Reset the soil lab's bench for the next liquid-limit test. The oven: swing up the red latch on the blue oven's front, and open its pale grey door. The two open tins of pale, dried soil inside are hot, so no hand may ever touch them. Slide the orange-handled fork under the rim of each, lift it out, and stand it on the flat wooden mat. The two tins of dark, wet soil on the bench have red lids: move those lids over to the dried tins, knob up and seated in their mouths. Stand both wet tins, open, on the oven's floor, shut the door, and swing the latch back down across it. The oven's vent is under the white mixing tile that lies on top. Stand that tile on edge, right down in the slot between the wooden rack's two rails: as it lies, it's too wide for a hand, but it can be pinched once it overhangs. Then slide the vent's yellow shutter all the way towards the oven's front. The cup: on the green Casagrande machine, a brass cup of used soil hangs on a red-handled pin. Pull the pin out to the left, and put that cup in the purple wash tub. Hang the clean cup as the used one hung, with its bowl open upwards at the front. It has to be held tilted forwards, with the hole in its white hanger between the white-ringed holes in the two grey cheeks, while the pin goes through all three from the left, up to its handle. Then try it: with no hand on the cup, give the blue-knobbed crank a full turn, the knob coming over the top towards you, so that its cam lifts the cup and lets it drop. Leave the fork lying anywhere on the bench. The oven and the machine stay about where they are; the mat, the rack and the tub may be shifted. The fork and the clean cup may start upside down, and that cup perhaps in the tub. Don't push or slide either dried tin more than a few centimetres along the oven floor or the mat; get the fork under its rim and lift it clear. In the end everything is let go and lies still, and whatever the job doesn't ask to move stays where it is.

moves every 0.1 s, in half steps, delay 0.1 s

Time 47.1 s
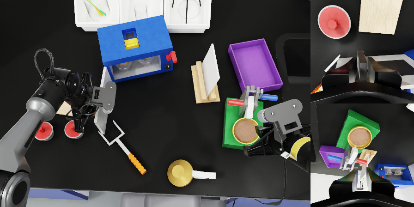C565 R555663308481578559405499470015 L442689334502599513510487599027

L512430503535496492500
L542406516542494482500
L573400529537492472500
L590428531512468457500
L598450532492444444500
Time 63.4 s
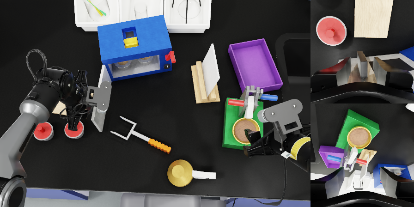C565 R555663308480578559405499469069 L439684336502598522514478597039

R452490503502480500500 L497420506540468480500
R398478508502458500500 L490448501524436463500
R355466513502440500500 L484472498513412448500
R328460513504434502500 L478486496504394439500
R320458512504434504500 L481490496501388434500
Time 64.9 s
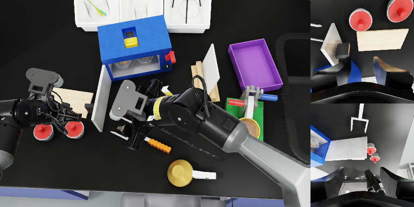C565 R473657317438575525467504406069 L428671328506590543403496523039

R492442483505496512500 L510494521507494491500
R496440482505498512500 L510494519507494491500
R498442482505498512500 L508494517507494491500
R500444480505498512500 L505498514505496493500
R502452482503498510500 L503500508
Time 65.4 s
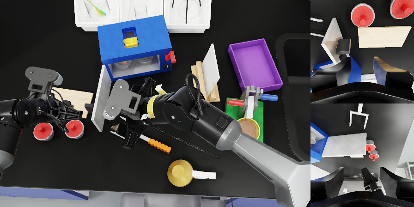C565 R470656317437573525468505405069 L429670329508588546402498521039

R503462486503500508500 L500502504
R501480492
R502494496
hold
hold
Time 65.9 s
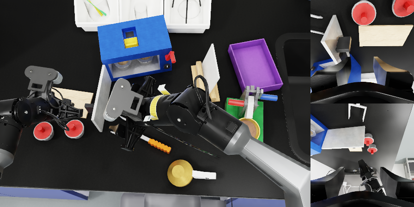C565 R470650315434570526469506405069 L429670330509588547402499520039

hold
R508530497478522498500
R515556492456542498500
R523586486433568497500
R528608483423582494500
R532622483421592490500
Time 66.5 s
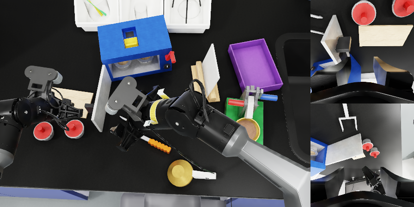C565 R472656313439575524446483417069 L429670330509588547402499520039

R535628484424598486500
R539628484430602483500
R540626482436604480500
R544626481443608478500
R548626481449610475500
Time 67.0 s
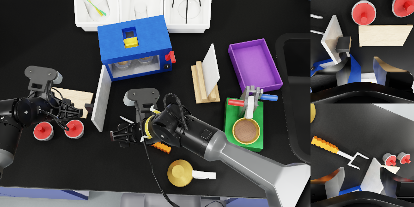C565 R477677309460590519409461488069 L429670330509588547402499520039

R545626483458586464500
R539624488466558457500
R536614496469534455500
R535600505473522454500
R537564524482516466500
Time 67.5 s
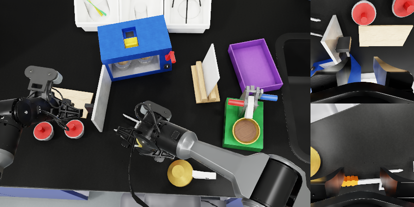C565 R480699307485598508411483543069 L429670330509588547402499520039

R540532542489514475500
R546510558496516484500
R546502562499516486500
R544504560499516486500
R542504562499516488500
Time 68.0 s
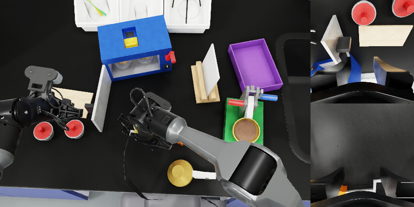C565 R481703317490599505417488554069 L429670330509588547402499520039

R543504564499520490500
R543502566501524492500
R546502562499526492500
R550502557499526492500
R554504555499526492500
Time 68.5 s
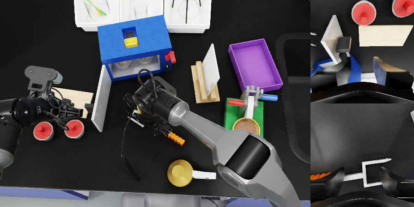C565 R483702330487599509427485567069 L429670330509588547402499520039

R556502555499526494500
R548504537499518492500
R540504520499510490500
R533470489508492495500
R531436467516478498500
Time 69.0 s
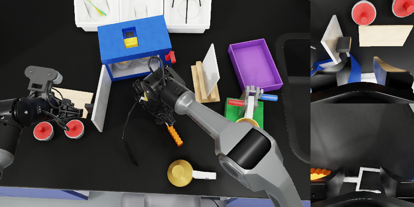C565 R487702338487599511437483576069 L429670330509588547402499520039

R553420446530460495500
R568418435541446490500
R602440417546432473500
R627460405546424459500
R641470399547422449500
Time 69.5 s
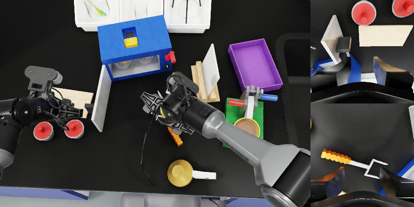C565 R497687325482595527419470551069 L429670330509588547402499520039

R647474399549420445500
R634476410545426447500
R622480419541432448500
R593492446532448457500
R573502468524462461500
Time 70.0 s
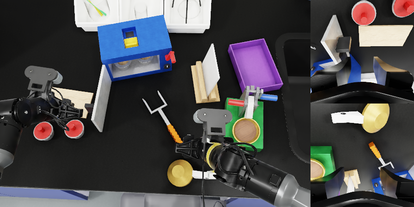C565 R521677303485587547401483500069 L429670330509588547402499520039

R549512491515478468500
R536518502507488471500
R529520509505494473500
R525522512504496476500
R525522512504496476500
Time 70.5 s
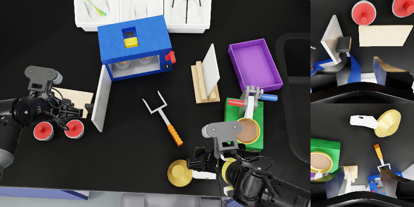C565 R526675299484584551401488489069 L429670330509588547402499520039

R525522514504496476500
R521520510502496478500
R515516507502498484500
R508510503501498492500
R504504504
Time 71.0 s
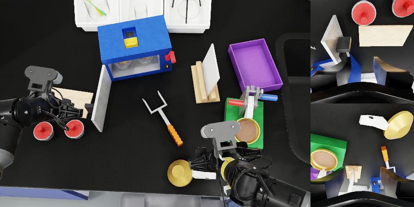C565 R529677301491585553401498486069 L429670330509588547402499520039

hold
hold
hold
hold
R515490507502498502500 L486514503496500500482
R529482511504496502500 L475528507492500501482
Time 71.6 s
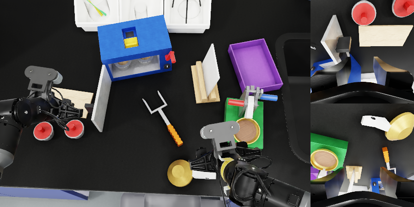C565 R529678301492585553401499486069 L429670330509588547402499520036

R567458523508488503500 L441562514482500504490
R594436531513480507500 L414588521475500507500
R604426534515476507500 L413602519465500510500
R600428530517474506500 L425600516459502510500
R568444521515478505500 L457586508451502511500
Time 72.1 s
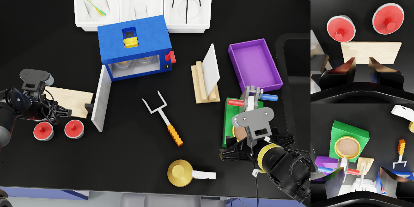C565 R548669306489583555402501479069 L416686333506595531402500518022

R538452518515480507500 L478576498445504514500
R508462515511488509500 L493564487455502511500
R493472513509494511500 L500554484469502509500
R485476510507498511500 L500544484481502506500
R483478510507500513500 L499538486488502505500
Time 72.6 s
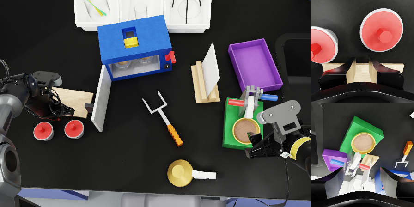C565 R557665307484582556405503469069 L412702335501600505402500519022

R483478510507502513500 L499520494494502503500
R483480512509502513500 L502506498
R485482510507502511500 L504492516500502502500
R489486509507502507500 L503486534506500501500
R495490507504502504500 L505482550510500501500
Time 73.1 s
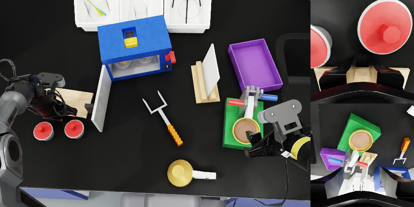C565 R555664308481580557405500469069 L411707338501600505402500518022

R496494504 L508480558512498501500
R498498502 L510478563514496499500
L513476565516496498500
L513474569520496498500
L513470573522494498500
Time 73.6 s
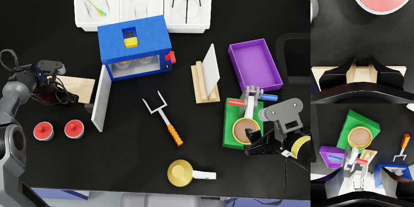C565 R555663308481579558405499470069 L412707351501599514401498516022

L514468577522494498500
L514466579522494498500
L514464579524494498500
L512462579524494498500
L512458577526494497500
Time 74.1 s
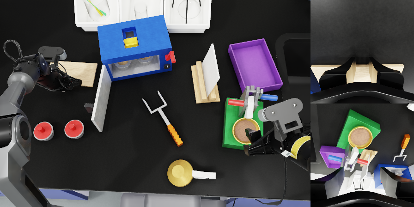C565 R555663308481579559405499470069 L413706366501596527401498511022

L514458577526494497500
L511460553520496498500
L511462529514498499500
L508430499518500500500
L506396481526500499500
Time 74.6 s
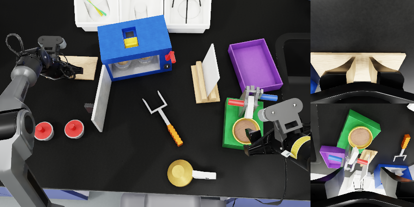C565 R555663308481579559405500470069 L413705376502593536400499507022

L516366462530500499500
L525344453534500499500
L548342435528498499500
L570344421524496500500
L594362412518494498500
